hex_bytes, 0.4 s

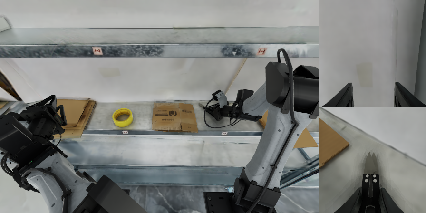R 255 534 520, -56 51 66, 77 2 64, 19. L -348 310 332, -16 0 99, -1 -100 0, 43. Camera 547, -1 70 71, 100 1 0

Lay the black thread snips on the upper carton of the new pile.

8F27D66F27F07DC810FFC8008008008008008008D4
